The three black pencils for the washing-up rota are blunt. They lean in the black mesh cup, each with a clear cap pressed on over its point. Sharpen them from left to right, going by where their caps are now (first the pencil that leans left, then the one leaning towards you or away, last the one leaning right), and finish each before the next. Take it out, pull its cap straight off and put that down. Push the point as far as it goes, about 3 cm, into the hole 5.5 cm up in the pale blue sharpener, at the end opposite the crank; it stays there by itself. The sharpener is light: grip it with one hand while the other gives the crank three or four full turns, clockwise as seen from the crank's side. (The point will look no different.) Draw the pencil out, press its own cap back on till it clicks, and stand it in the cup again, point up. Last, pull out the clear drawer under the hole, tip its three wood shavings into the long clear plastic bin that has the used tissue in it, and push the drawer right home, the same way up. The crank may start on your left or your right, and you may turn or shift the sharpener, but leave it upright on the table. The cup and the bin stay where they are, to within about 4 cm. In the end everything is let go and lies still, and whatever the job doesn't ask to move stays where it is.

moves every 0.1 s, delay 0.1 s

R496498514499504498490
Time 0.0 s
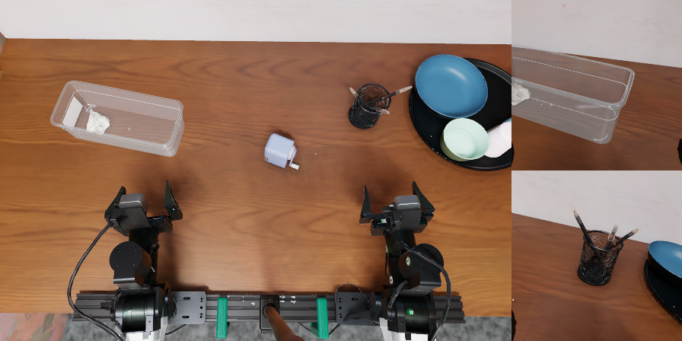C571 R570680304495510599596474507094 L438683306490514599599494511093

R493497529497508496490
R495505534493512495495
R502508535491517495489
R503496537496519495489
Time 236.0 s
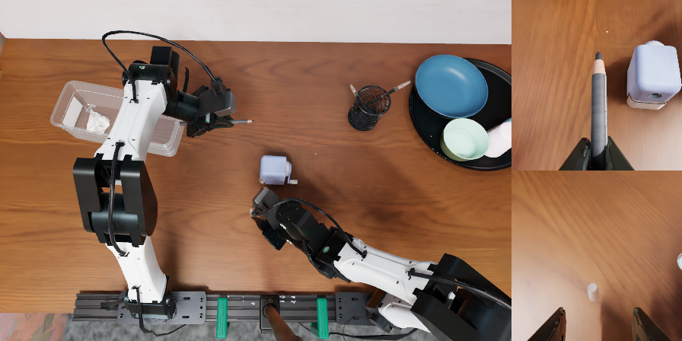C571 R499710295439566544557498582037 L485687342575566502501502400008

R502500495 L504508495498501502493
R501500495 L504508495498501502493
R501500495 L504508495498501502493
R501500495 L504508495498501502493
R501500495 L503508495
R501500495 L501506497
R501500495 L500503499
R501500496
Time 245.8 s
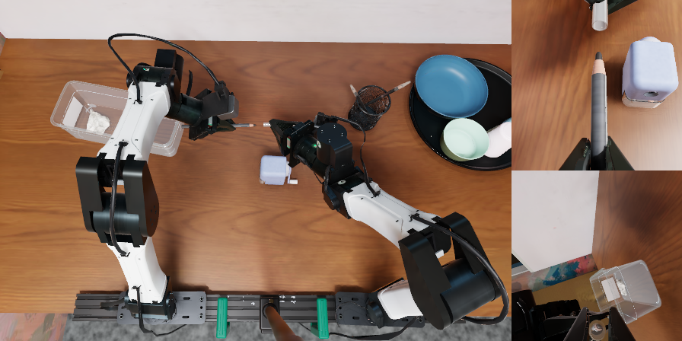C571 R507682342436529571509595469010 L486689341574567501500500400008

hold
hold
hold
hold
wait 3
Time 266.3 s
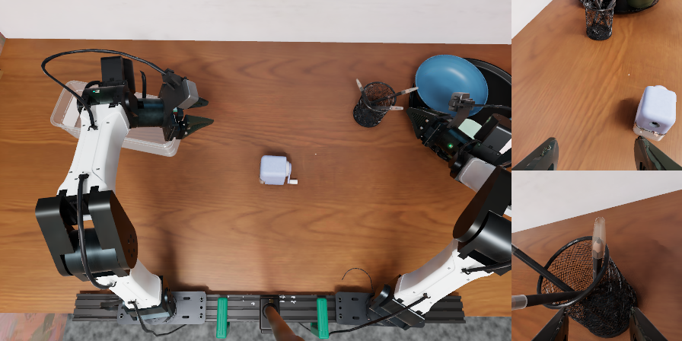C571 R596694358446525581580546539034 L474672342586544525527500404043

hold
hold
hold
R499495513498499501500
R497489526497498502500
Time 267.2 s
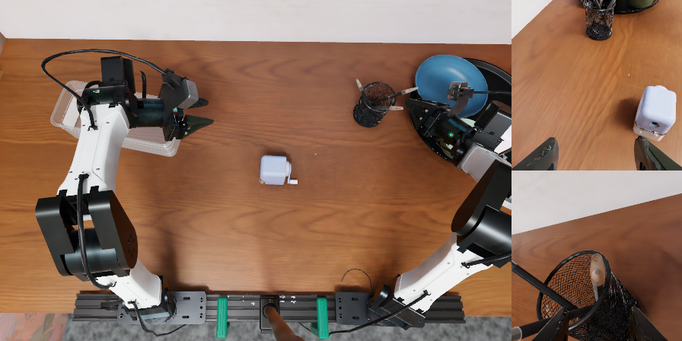C571 R595692365443526578577549540034 L474672342586544525527500404043

R498490522
R499489521
R499488522
R499490518
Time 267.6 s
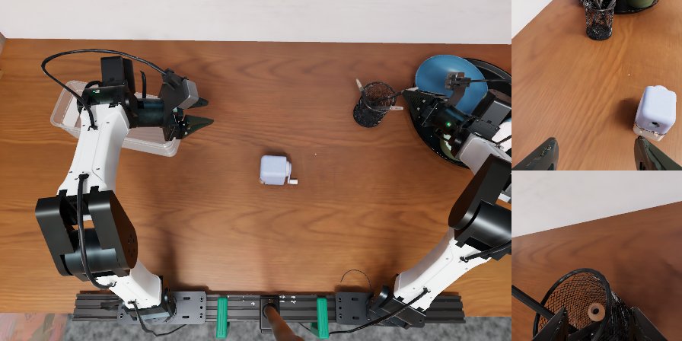C571 R593690370443527577577549540034 L474672342586544525527500404043

R501491513
R502490511
R502493509
R501496507
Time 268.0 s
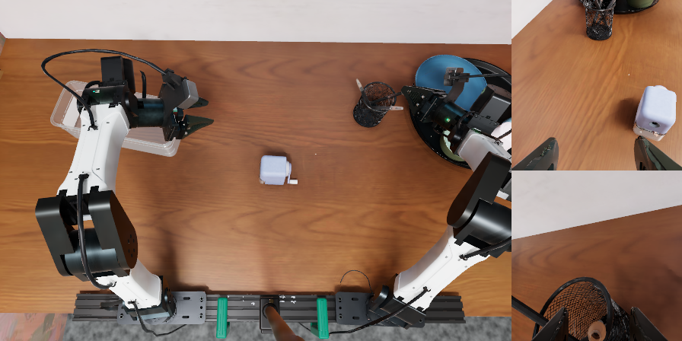C571 R593690371443527577577550540034 L474672342586544525527500404043

R500499505
R499502503500501499500
R498504502
R498504502
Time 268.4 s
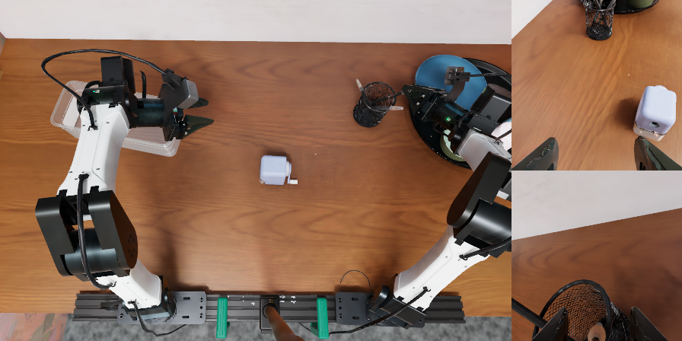C571 R593690371443527578577549540034 L474672342586544525527500404043

R498504502
R498504502
R498504502
R499503502
R499502502
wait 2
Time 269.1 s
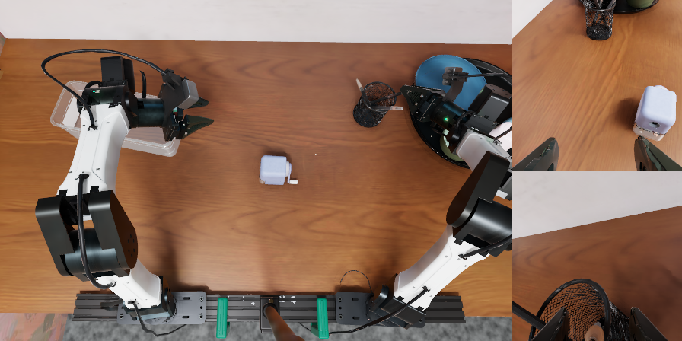C571 R593691372443528578578549539034 L474672342586544525527500404043

hold
hold
R500499501500500500466
R500499500500500500466
R500499500500500500490
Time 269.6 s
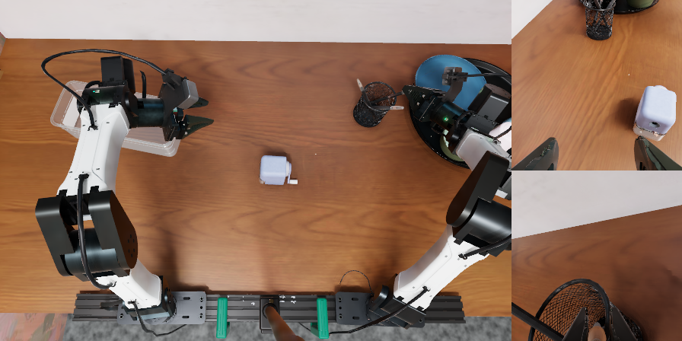C571 R593691372443528578578549539009 L474672342586544525527500404043

R500499500500500500492
R500499500500500500492
R500499500500500500492
hold
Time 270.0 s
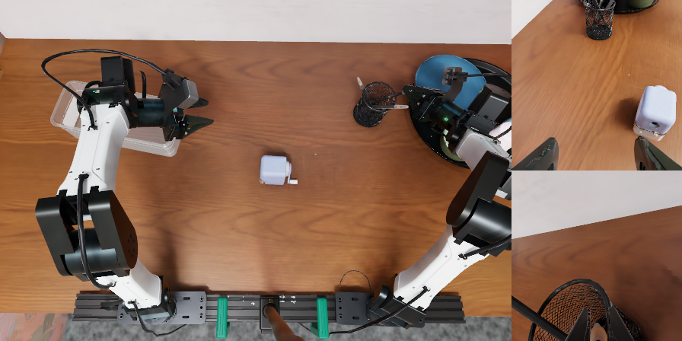C571 R593691372444528578578549539009 L474672342586544525527500404043

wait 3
R506471501504500499492
R512442502507500498492
R517431501508500497492
R520420501511499496492
R525419496512499495492
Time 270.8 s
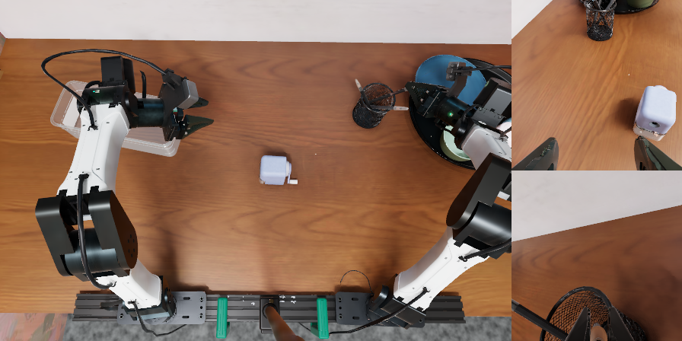C571 R594683372443529577577552537009 L474672342586544525527500404043

R527425492511499495492
R521422490510499494492
R515415490510498494492
R491421488507499499492
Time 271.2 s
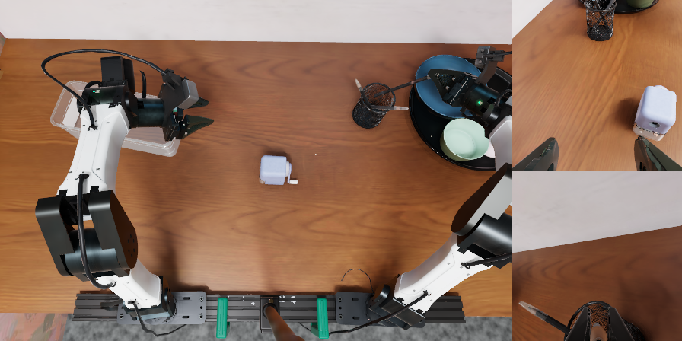C571 R601669371443530577576554535009 L474672342586544525527500404043

R471432484503501504492
R449456478495503512492
R432481475489504518492
R427499475484506523492
